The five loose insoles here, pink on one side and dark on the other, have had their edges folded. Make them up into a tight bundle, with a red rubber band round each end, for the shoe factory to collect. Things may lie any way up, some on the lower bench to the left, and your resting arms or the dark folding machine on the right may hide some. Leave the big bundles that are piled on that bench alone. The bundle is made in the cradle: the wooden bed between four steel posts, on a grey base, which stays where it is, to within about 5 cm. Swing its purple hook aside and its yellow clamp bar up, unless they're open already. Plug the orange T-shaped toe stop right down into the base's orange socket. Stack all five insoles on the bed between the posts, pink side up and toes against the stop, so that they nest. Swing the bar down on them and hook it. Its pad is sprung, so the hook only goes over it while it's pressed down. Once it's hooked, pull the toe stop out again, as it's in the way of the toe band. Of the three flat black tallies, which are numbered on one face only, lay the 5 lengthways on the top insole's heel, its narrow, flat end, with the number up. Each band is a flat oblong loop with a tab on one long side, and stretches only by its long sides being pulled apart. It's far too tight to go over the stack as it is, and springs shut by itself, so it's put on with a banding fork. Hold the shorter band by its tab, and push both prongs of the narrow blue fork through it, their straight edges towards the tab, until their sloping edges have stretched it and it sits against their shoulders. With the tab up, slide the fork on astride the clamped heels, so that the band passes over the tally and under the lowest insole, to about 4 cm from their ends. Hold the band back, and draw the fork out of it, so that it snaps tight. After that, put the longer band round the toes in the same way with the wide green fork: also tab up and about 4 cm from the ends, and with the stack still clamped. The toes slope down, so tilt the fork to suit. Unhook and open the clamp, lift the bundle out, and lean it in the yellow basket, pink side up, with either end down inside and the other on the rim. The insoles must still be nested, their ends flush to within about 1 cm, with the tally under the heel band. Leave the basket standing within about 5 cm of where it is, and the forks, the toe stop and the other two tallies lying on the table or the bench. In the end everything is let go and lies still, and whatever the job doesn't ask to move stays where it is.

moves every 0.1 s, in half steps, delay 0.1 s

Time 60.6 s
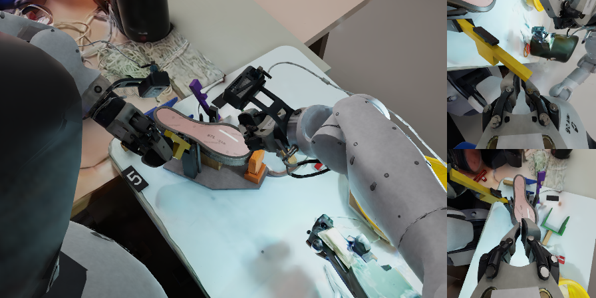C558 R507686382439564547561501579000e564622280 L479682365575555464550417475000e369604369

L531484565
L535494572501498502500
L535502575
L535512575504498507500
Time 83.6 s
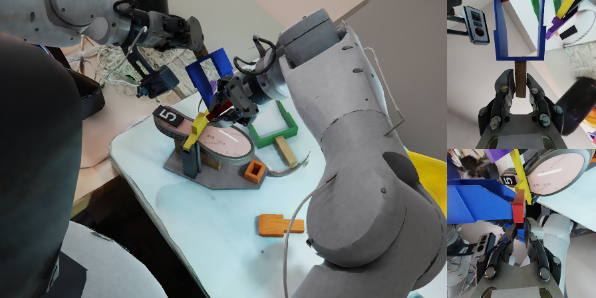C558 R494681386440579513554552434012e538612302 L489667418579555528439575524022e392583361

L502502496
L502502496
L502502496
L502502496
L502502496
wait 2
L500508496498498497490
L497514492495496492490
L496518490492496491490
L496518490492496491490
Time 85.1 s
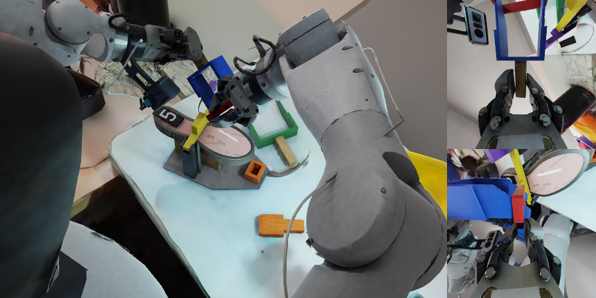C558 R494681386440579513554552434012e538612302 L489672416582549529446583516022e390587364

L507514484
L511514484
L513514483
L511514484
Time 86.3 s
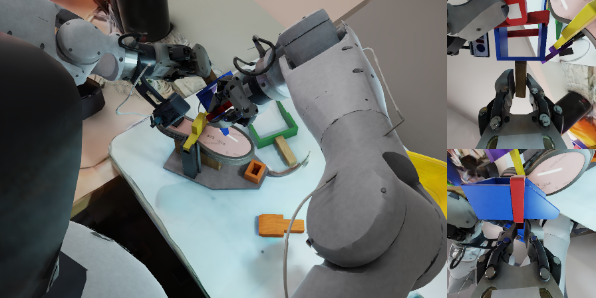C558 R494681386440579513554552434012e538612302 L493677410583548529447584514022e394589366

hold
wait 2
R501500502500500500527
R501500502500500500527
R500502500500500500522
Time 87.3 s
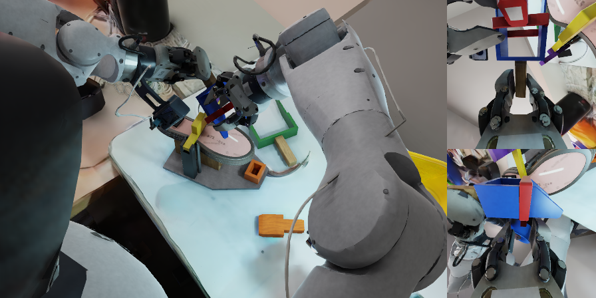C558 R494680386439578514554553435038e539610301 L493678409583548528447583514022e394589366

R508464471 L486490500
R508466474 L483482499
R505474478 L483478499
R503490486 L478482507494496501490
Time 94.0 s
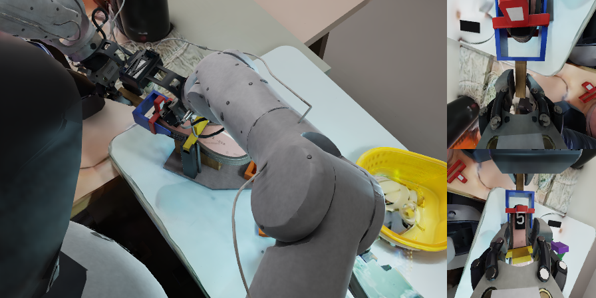C558 R472701405456578544555485582042e525616311 L451716420550585483448513415022e399609377

R496512505 L511502491
R495514503 L511502491
R498514504 L512500493
R498514504 L512500493
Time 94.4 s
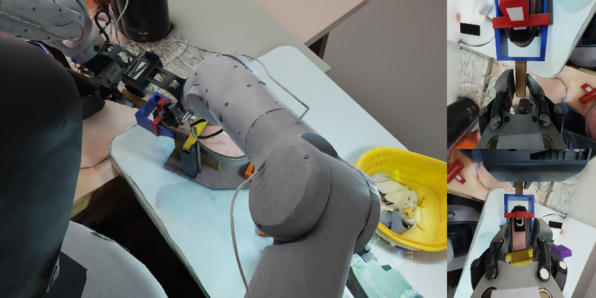C558 R472703406455578544555485582042e525617312 L453716419550585483449513415022e400608377

R495512503 L511500491
R495512503 L509502492
R497510502 L507502493
R499506503 L505502497
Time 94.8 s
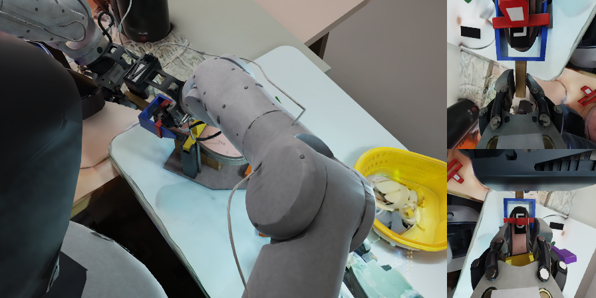C558 R471705406455578544555485582042e524619313 L455716418550585483448513415022e401608377

R501500502
R500500500
hold
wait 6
R500500500501500497460
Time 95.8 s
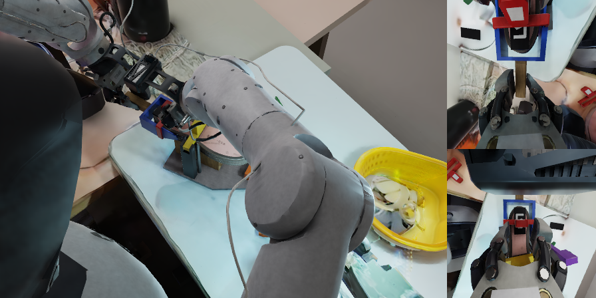C558 R471705406456578544555485582042e524619313 L455716418549585483448513415022e401608377

R500500500501500497460
R499500498500500500470
R499500498500500500476
R499500498500500500476 L493500504
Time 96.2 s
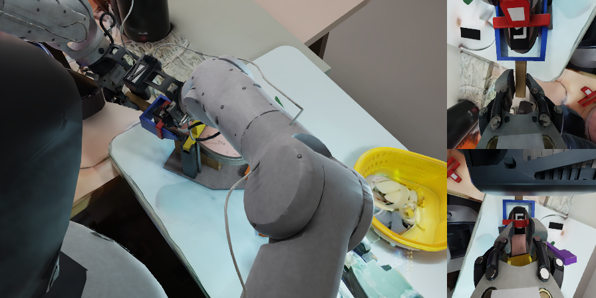C558 R471705407456578545555484582025e524619313 L455716418549585482448513415022e401608377

R500500500498500501476 L485498509
L480500513
L477500516
L476502515
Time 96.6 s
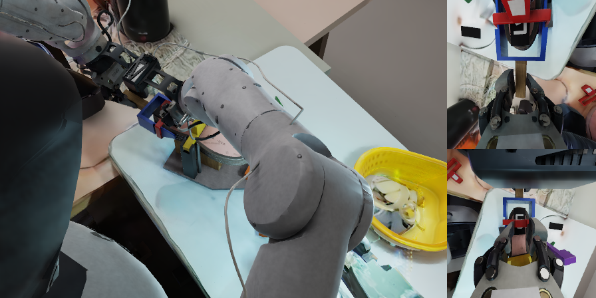C558 R471705407456578545555484582025e524619313 L454716419550585482448513416022e400608377

L475502516
L473502517
L471504518
L471502518
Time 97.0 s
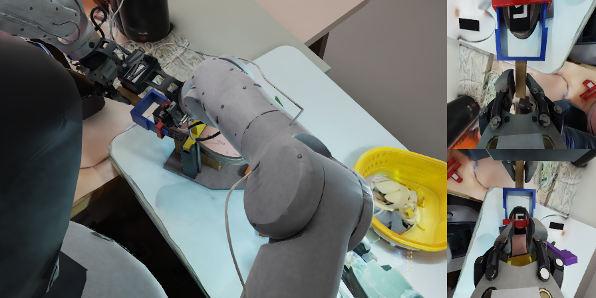C558 R471705406456578544555485582025e524619313 L450716422549585482448513416022e399610378

L466504521
L466504521
L468504517
L480502510
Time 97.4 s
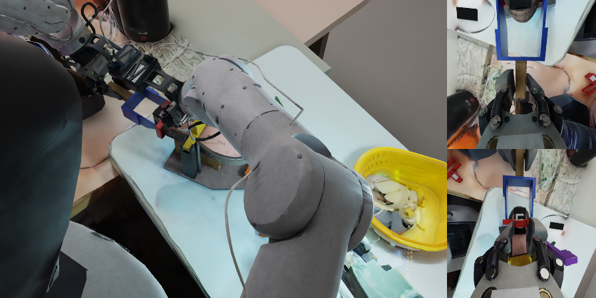C558 R471705406456578544555485582025e524619313 L444717425549585482448513416022e397612379

L490502504
hold
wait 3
R500500500500500500518
R500500500500500500518
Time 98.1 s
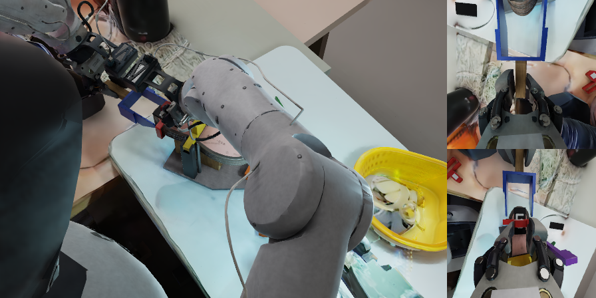C558 R471705406456578544555485582025e524619313 L443717426549585483448513416022e397612379

R500500500500500500516 L496492500
L497484502
R502488496 L498472504
R505476492 L498466504
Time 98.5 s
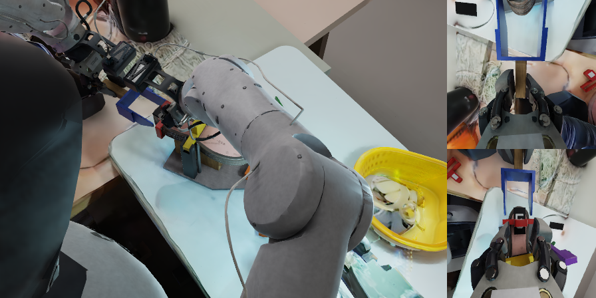C558 R471705406456578544555485582042e524618312 L442715426549585482448512415022e396611378

R508460490 L493466507
R509450488 L491468508
R510454489 L490478506
R508462490 L493486507e507488496
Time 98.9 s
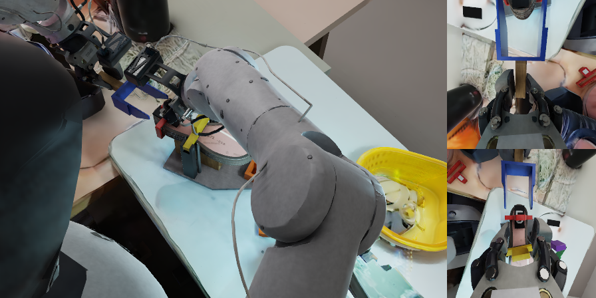C558 R473697405456578544555484582042e526614310 L440709427549585482448512415022e395608377

R516474492499504498500 L493480497499502498490e508486495
R526480496496506498500 L497468492499506498490
R547480497492514495500 L505450478497510492490
R565476495490518495500 L512438467494512487490
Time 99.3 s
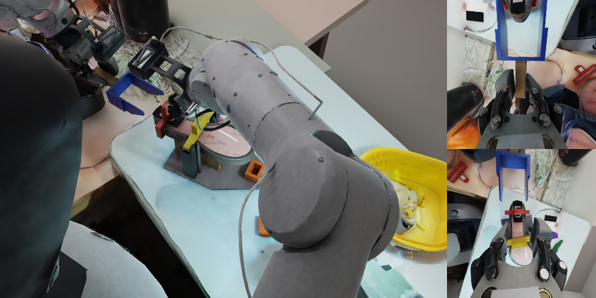C558 R477693403459580544558486580042e527610307 L439705425550584480446512417022e395605376

R593484494486526492500 L518442449493514485490
R609496494482530490500 L522452437492514486490
R622520495481534488500 L531480413493510488490
R625538493481536488500e528522499 L535502401495508492490
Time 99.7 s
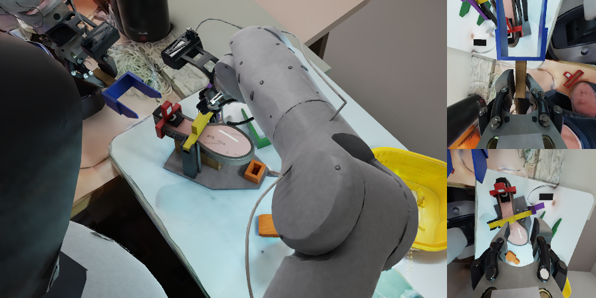C558 R496692402472587540571491570042e530609305 L443696414555578471440513421022e392599373

R619566490482534490500e526538508 L543530384496502498490e500464477
R608582492481532493500 L549548382501496502490
R592590490483528492500 L553568385504488510490
R583590493486524492500 L558576393506484513490
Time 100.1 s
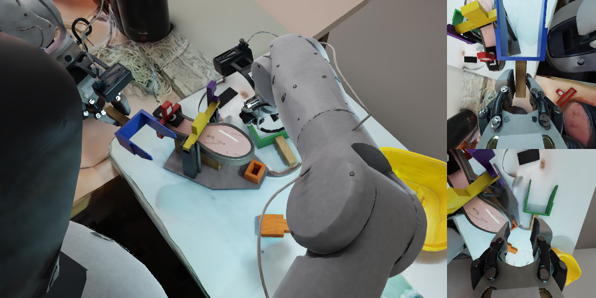C558 R519704400487593534585493553042e534615306 L451703394556578472442514420022e392593369

R561580493488518496500 L555576414507484515490
R551572494491514496500 L548576433505484516490
R533552496493510497500 L530568458505488511490
R523540495493508497500 L520560471503496508490
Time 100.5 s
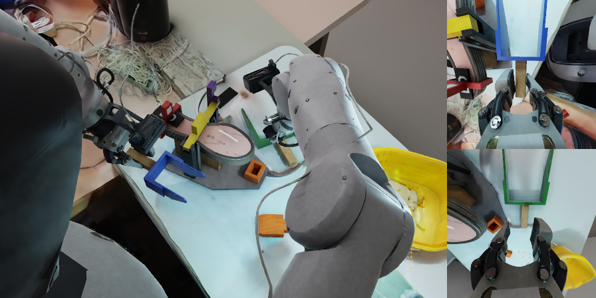C558 R531719399494596528590493542042e535625310 L461718380552584484452513414022e401594370

R509520499 L507554489
R502508499 L504548495
Re486490504 L502542499
Re484488505 L503536498
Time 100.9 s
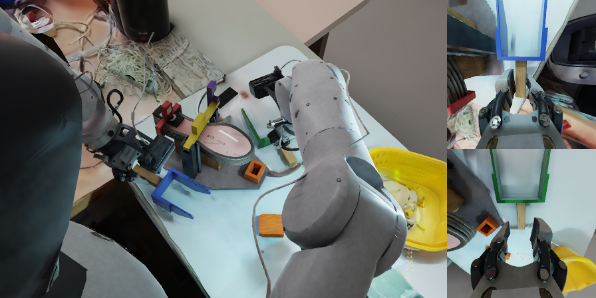C558 R533722399495596526591494540042e534628311 L463728378549586485453512413022e406601373

L502520499
L502506499
hold
hold
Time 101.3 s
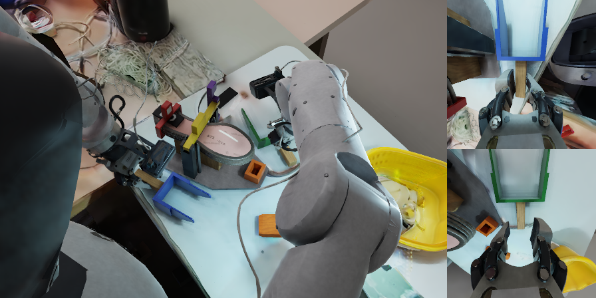C558 R533722398496596526591493540042e533627311 L463732378550585485452513413022e408604375

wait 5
L498502501500500500516
L498502501500500500516
L500502500500500500514
hold
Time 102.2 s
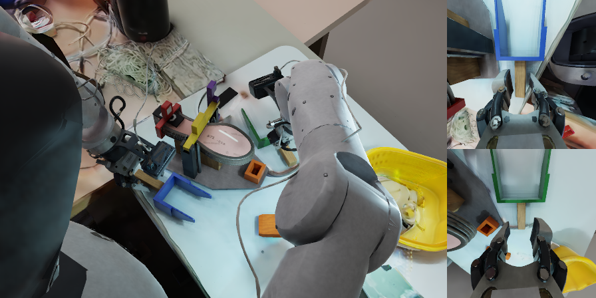C558 R533722398496596526591493540042e533627312 L463732378550586485452512413035e408604375

L497486502
L493472504
L484456505500508500500
L476448508500516500500
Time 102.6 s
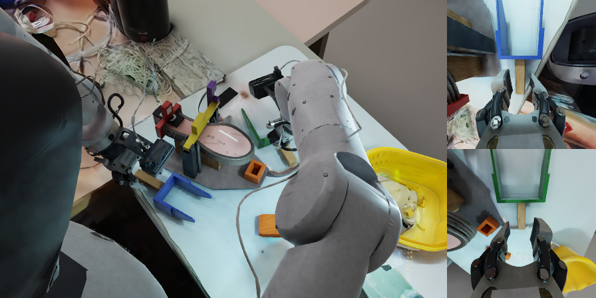C558 R533722398496596526591493540042e533627312 L462729377549586484451512414036e407601374

L470458509501528502500
L468472508503536501500
L461484510502548503514
L454488510502558503514
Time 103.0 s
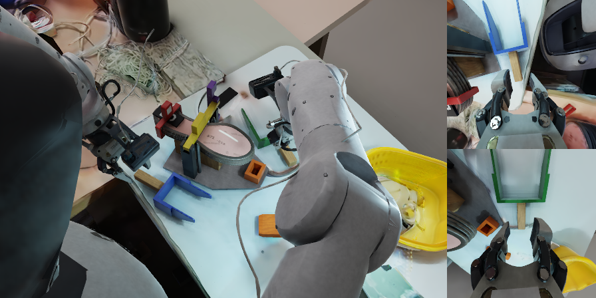C558 R533722398496596526591493540042e533627312 L454722377541586471428511432041e405597371

L454492512502562503509
L450496510501562506500
L450498510503562505500
L451500509502562503500
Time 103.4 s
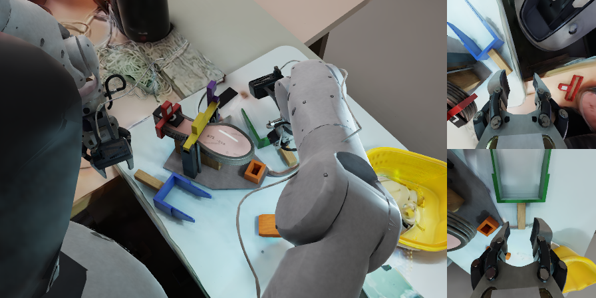C558 R533722398496596526591493540042e533627312 L444721378521588457404510472050e410598371

L450504507500562504500
L450508507500564504500
L450510507501564506500
L451512505501564506500
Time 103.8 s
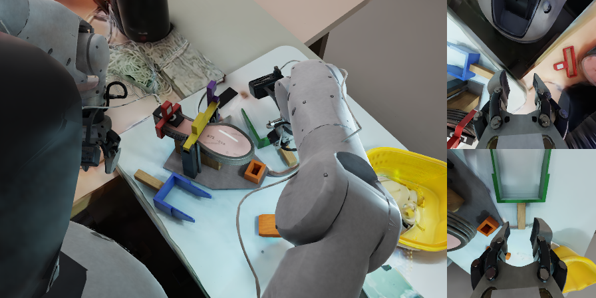C558 R533722398496596526591493540042e533627312 L435722379500588453401507513050e415600371

L451516505500564504500
L450518503500562504500
L449520506501564506500
L450522503501564506500
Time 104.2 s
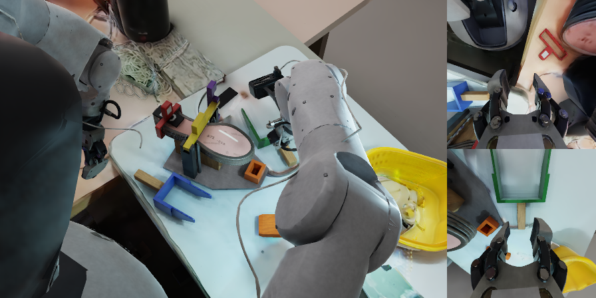C558 R533722398496596526591493540042e533627312 L423726381473589462422503562050e423602369

L449526501500564504500
L448528499499564506500
L452528499499556506500
L457528499499552506500
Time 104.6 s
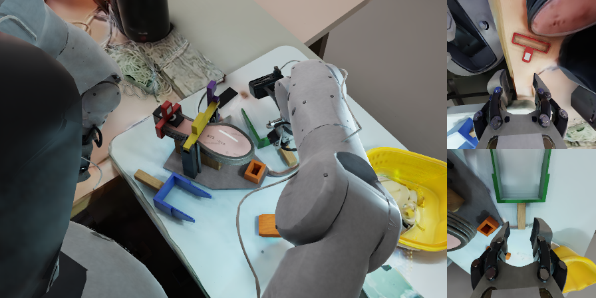C558 R533722398496596526591493540042e533627312 L415731382458588477453501588050e430603367

L466522498500538504500e534512486
L475516497500528504500e528510488
L484506501499514503500
L493502500
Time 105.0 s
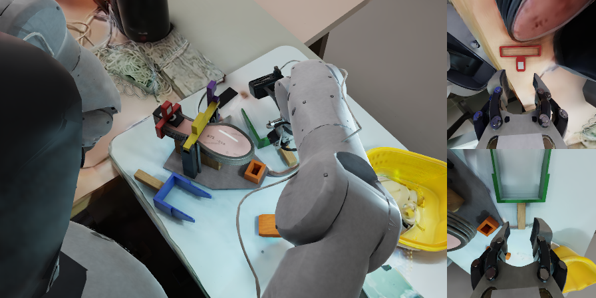C558 R533722398496596526591493540042e533627312 L409735382452587489477500597050e435605365

hold
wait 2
R501514502 L496510500
R504528502 L493522500
R504544502 L487534498
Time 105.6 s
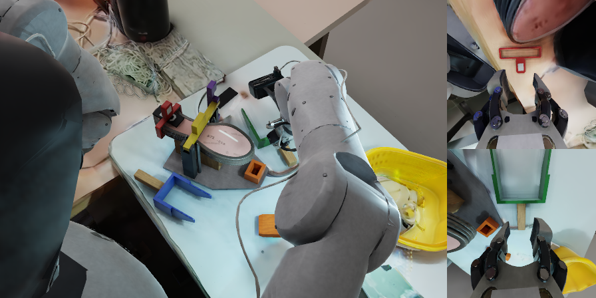C558 R533724399496596526591493540042e532629312 L408737382452587488477500597050e435608366

R504552502500498500500 L485540498
R502548503 L486538497
R503540501 L491532496
R502520503 L496516500
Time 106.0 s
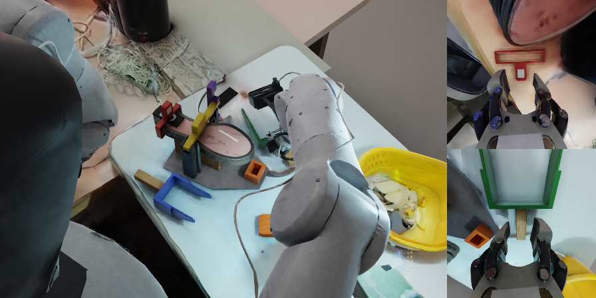C558 R534733399495596526591493541042e531634314 L406745381452587488477500597050e436613368

R503508501e490502504 L498504501
R503500501502500499460e490494504 L499500503503500501460
R504500500501500497460 L499500503503500501460
R504500500500502500471 L500498500500500500462
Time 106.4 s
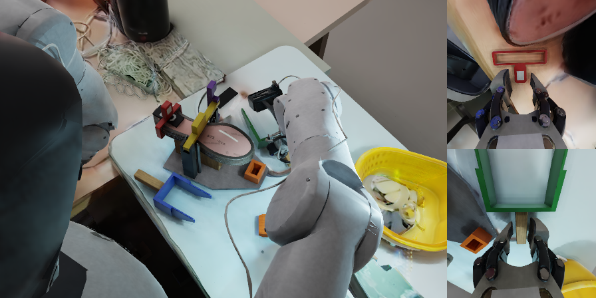C558 R534734400495596527591493541026e530635314 L406745382452587489477500597031e436614369

R500500500500500500480 L500498500500500500477
R503500501500500500480 L500500500500500500477
R503500501500500500480 L500500500500500500477
R503488501 L500484500
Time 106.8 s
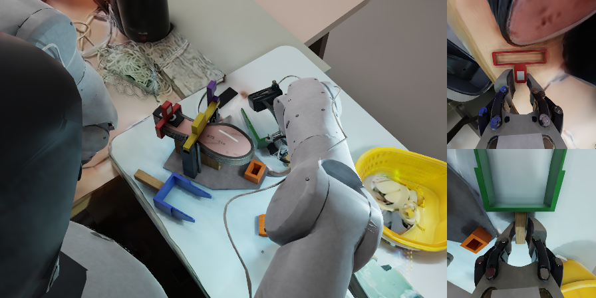C558 R533734400495596527591493541021e530634314 L406745381452587489477500597024e436614368

R503476501 L503470501
R506454501500498500490 L513452502502500496490
R511442503503496501490 L522442501505502492490
R514432500506488501490 L539436495506504487490
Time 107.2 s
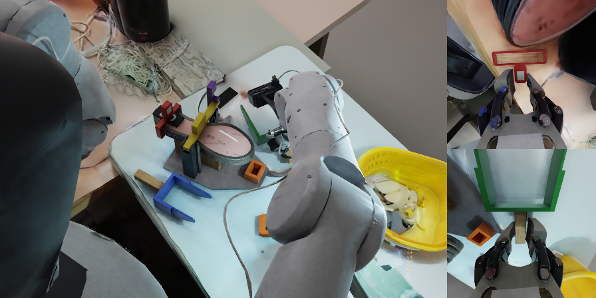C558 R534727400494596527590493543021e531629313 L408738381454588490477499597024e434606365

R513428494509480504490e511440479 L551436492506506482490
R514418484515466505490e521426466 L571436489509508476490
R524412474518454506490 L587434488511510472490
R524420466521448508490 L604428485514512465490e484418432
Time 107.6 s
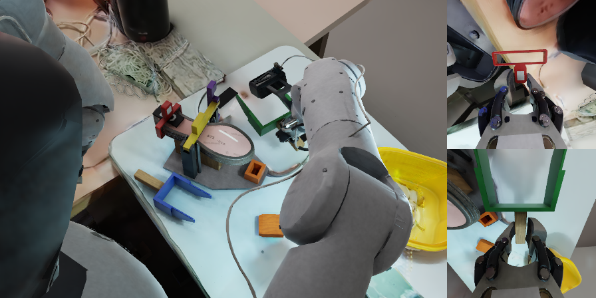C558 R535714398485594532580492560021e534620308 L418727379465594495481498598024e432593359

R518430465522446510490 L614424486515512463490
R511452460521446511490 L615422485515512463490
R511466465521446511490 L615422485515512460490
R506486464522446512490 L617424484515512460490
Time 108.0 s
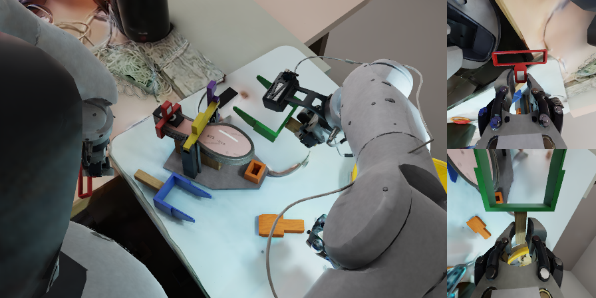C558 R538702390466587536550484585021e544613299 L441713376491599506488493599024e427579346

R504500465523446514490 L617426484513510461490
R501516467520450513490 L620428484513512461490
R500526469519454512490 L618428486515512460490
R500530477514468508490e502528511 L617430484515512460490
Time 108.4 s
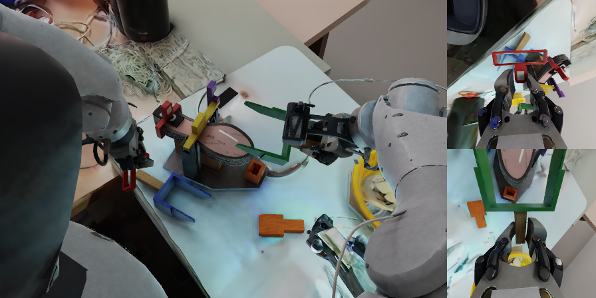C558 R538703383447579530515473595021e553620294 L464699374519597516493486599024e420571337

R503530482509478506490e492516517 L617432484515512463490e491486470
R491520477502490503490 L611438485513512464490e501492476
R478512476498502504490 L606442488514510465490
R467498478496508505490 L586454491511508472490
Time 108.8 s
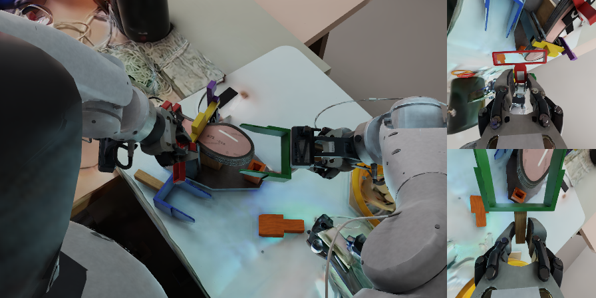C558 R536708378439575527504469595021e554623294 L487686371546586522495478597024e418568333

R472492485498510504490 L575464491510508478490
R485492491499506503490e491472496 L553478495507506484490
R495496496e485480507 L540488496504504488490
R505502497 L521494499503502493490
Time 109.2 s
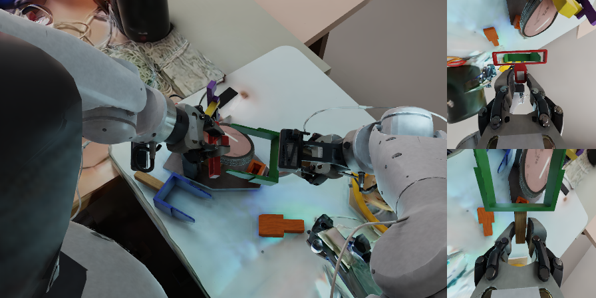C558 R532707376439573529510471595021e554619292 L500680370559577524496473596024e420569332

L508498497
hold
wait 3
R498496501497498499490
R497492499497496499490
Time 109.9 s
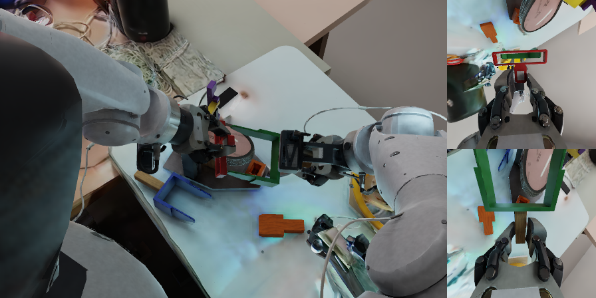C558 R532707375439574528509472595021e553618293 L502679370561576524496472596024e421569333

R497492499
R497494499
R493494500e487486506
R492494498e485484507
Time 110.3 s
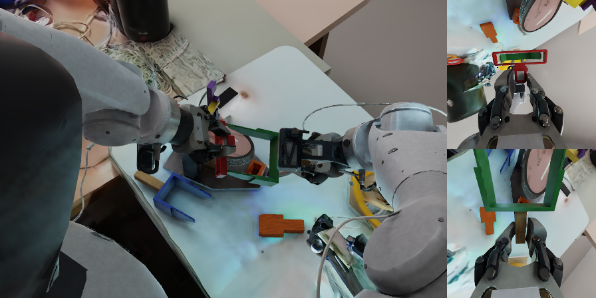C558 R531705375438574527508472596021e552616293 L502679370561576525496472596024e421569333

R492496495
R492498495
R491498494
R492498491
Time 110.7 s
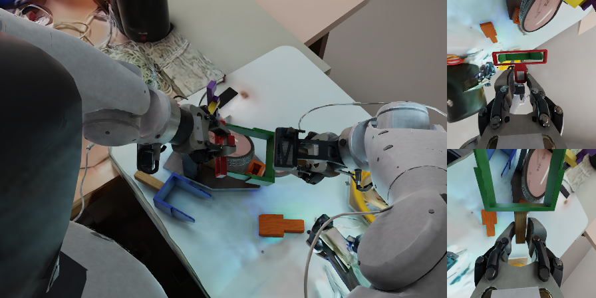C558 R529704375439574527508472596021e551614293 L502679370561576525496472596024e421569333

R496498493
R495498496
R494496499e489490505
R496498498e488492507
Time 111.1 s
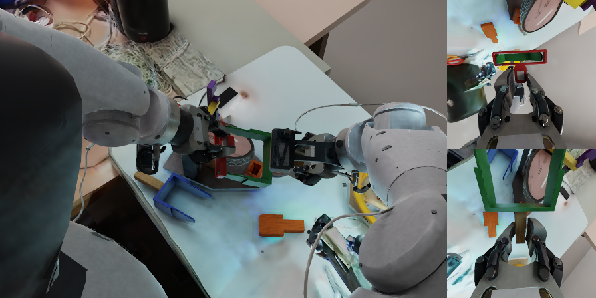C558 R528704374439574527508472596021e550613293 L502679369561576524496472596024e421569333

hold
hold
hold
hold
